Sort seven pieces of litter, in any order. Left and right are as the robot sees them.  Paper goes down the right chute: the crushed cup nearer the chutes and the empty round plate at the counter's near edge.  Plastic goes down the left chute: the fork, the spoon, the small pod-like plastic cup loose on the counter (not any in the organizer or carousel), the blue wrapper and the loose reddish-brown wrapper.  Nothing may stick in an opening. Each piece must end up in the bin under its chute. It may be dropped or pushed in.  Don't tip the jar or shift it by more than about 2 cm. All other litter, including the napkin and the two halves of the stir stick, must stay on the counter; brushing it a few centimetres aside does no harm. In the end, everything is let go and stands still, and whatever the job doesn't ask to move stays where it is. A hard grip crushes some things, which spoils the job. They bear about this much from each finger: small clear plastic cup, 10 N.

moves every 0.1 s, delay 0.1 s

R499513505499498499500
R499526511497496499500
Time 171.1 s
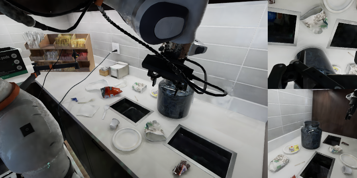C529 R527568363497595530417481552088e424479291

R498547519495492497500
R497563526493490496500
R496574529492488495500
R497578530491487495500
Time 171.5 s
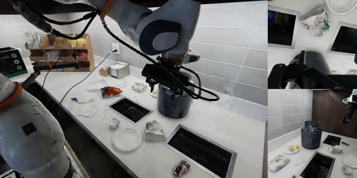C529 R526580368496597526413484547088e429478296

R498579529491487495500
R498578529491487495500
R499577529491487495500
R498576529492487495500
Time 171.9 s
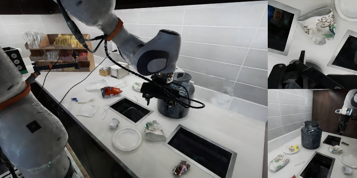C529 R525602377498599516407492537088e440478310

R499566526493488496500
R501557523495490497500
R504535516497494498500
R505518510499496499500
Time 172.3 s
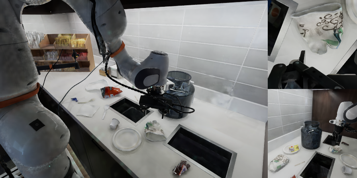C529 R523624385500600507404499526088e450481327

R505505505
R503499503
R501497502
R500498501
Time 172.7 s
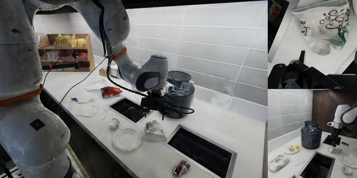C529 R524626386501600506403499525088e452483331

hold
hold
hold
hold
hold
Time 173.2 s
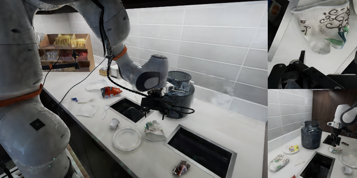C529 R524625386501600506403499525088e452483331

hold
hold
hold
R499499499
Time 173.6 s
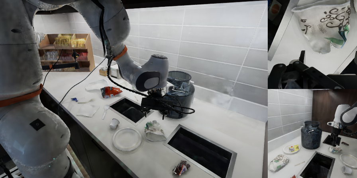C529 R524625387501600507403499524088e453483331

R498514501
R497529503
R497541503
R498549503
R501546503
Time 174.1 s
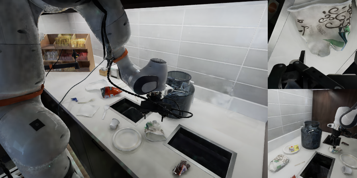C529 R523631387501600509403499525088e454484334

R502540503
R504528504
R505519505
R505511504500500500460
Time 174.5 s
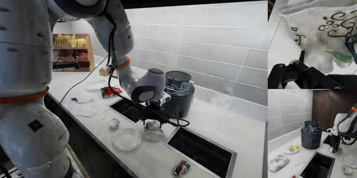C529 R523642387501600507403499524088e459489341

R504507503500500500460
R503505504500500500460
R502504505500500500460
R502504505500500500460
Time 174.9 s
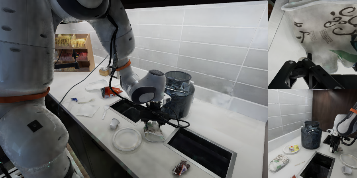C529 R523642387501600508403500525066e460490342

R501503504500500500460
R501487503499507501460
R501472501499515502490
R518463489497526503490
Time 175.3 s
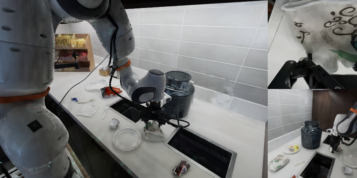C529 R524641387502600508404500527066e460489341

R531459477496534504490
R551470465494538505490
R564483458494538505490
R574496460494528504490
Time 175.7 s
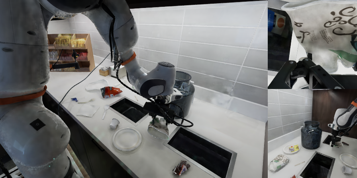C529 R535631381502600506417498556066e459487337

R581506464495519503490
R583514472496511503490
R583518479498506503490
R569518487498502503490
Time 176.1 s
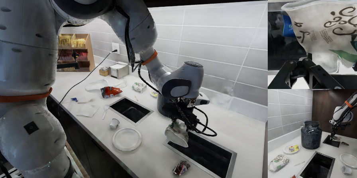C529 R561629367503600505431499572066e468492338

R556517493499500503490
R534514501499499503490
R517511505499499504490
R505508507499499504490
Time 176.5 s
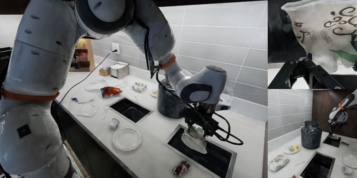C529 R575632364504600504432499573066e477499341

R500506507499499504490
R498505505499499503490
R497505504499499503490
R497505503499499503490
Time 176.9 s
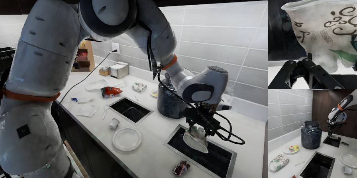C529 R576632365503600504431499572066e478501342

R497505503499499503490
R497505503499500503490
R497505503499500503490
R497505503499500503490
R497505503499500503490
R497505503499500503490
R498505503499500503490
R500504502
R501502501
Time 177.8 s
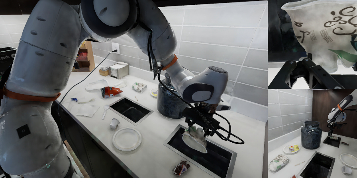C529 R575633365501600504431498572066e478501342

hold
hold
hold
hold
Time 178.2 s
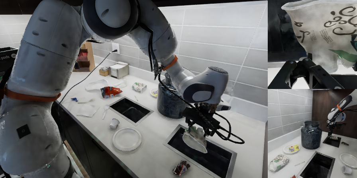C529 R576634365501600504430498572065e479502342

R500499499500501500523
R500497499500501500523
R500496500500500500523
R499494500500500500516
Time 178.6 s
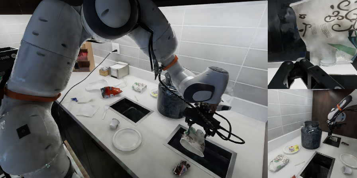C529 R576633365501600504431498572076e479502342

R490487489499502500507
R480480477499503500500
R465473458498505501480
R450467444498506501480
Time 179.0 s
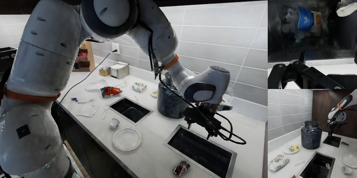C529 R575631361500600503432498573085e476499340

R437469435498507501483
R429473433499507500493
R426484435500507499500
R428493438500506498500
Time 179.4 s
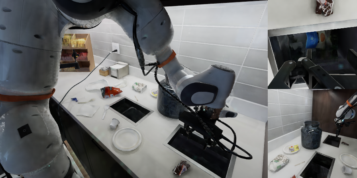C529 R561625340497600500437499578068e468490331

R443512456501504497500
R459526474502502497500
R476523490501500496500
R488515497501499497500
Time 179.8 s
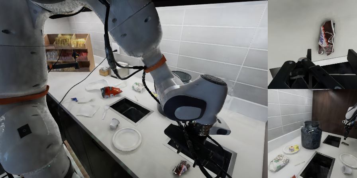C529 R547629329497600500441498581068e462484324

R496506500501499496500
R500501501501499496500
R501500500501499496500
R500500500501498497500
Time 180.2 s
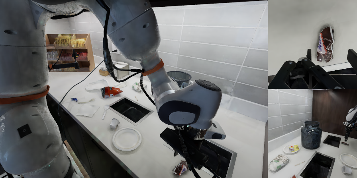C529 R545631328497600500441498581068e463485324

R500500500501498497500
R500500500501499497500
R500500500501499497500
R500500500501499497500
R500511500500499497500
R499522501500498497500
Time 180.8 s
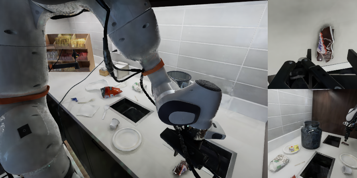C529 R545631329497600501441498581068e463485325

R499529500500498497500
R500532498500498497500
R502527496499498497500
R503520496499498497500
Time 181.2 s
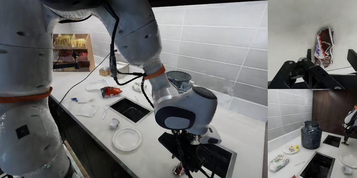C529 R544639330497600501441497581068e467487328

R505511497499499496500
R506505498500499496500
R506501498500499496500
R506500498500498497500
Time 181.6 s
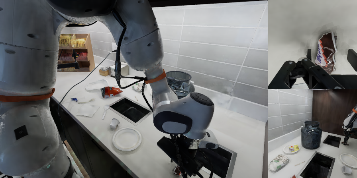C529 R544643329497600501441498581068e470490330

R505499498500498497460
R503499497500498497460
R503499498500498497460
R504499498500498497460
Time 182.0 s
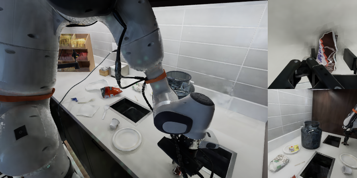C529 R544643329497600501441498581051e470490330

R504498499500499497460
R504498499500499497462
R503483500500499497462
R502469501500499497462
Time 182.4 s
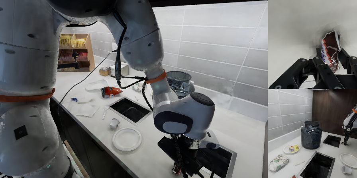C529 R545642329498600501441498581038e468489329

R490458517
R475452535
R457461555
R445473566
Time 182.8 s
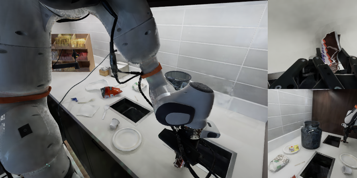C529 R544633337500600499440501580038e462485327

R439483569
R439489568
R441491568
R445492568
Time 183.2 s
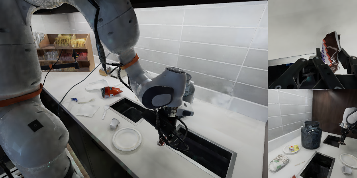C529 R530630356499600499440500580038e454482325

R448493568
R450495568
R453497568
R457498570
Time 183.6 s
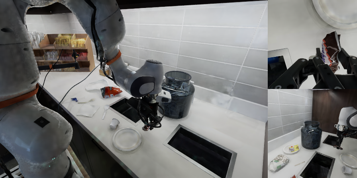C529 R514629378499600500440499580038e450481328

R461501572
R464505574
R465510575
R466512576
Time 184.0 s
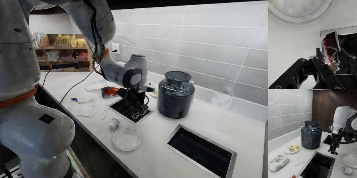C529 R500629404500600502439499579038e447483336

R468513573
R470513571
R477512558
R482510547
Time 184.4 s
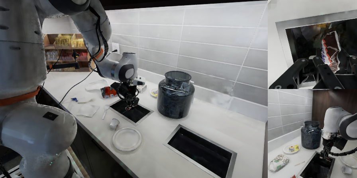C529 R491631423500600502439499579038e446487346

R491507528
R496504514
R499502504
hold
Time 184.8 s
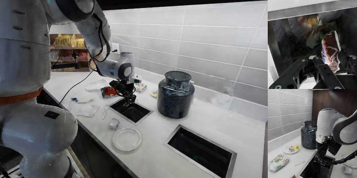C529 R488633432500600501440499580038e446491352

R498500499
R498500499
R498500499
R498500499
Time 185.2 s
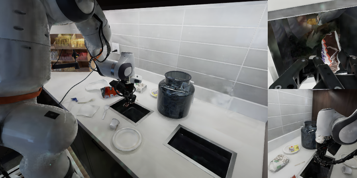C529 R488633432500600501440499580038e446491353

R498500499
R498500499
hold
hold
hold
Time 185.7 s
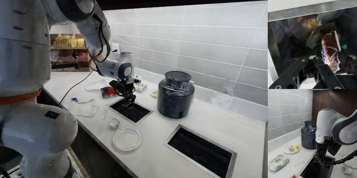C529 R487633432500600501440499580038e446491353

hold
hold
hold
hold
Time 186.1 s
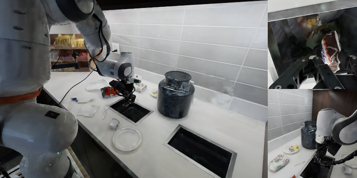C529 R487633432500600501441500580038e445491353

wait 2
R499498499500500500525
R500497499500500500525
R500495499500500500525
R500493499500500500518
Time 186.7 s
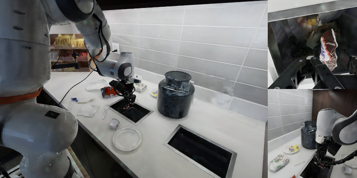C529 R487633432500600500441500580049e445491353

R483490503498502505510
R467488506497505511500
R444484512495509518469
R428481517493511523469
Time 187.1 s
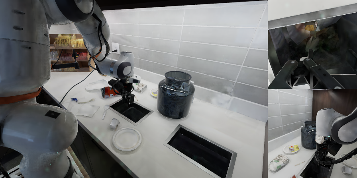C529 R482633432493600498443498582063e445491353

R419480520492513526470
R416480521491514527478
R418485523490514528488
R420491525490515528500
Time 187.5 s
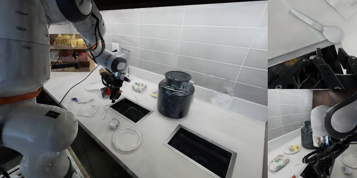C529 R455627436466594492456492590034e443492354

R422498530490515527500
R424504533490515526500
R425510533491514525500
R426515533491514525500
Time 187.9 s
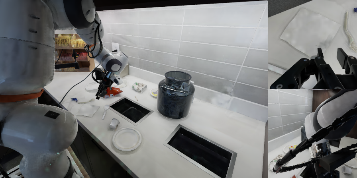C529 R428624443440579490473491596033e443496360

R439522525493510518500
R451528517496507510500
R472521512498504505500
R488512511500503501500
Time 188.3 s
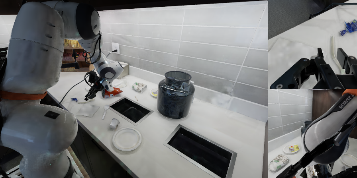C529 R407631447425565491482494598033e443503368

R499505511
R504501511501503499500
R505501510501503499500
R504502508501503499500
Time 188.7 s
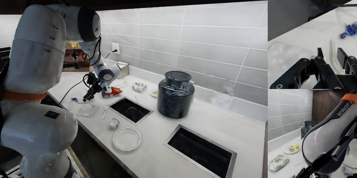C529 R405632448425565490482494598033e443505369

R504503508501503499500
R504503507501503499500
R504503507501503499500
R504503507501503499500
R505503507501503499500
R505503507
R504503506
R503503505
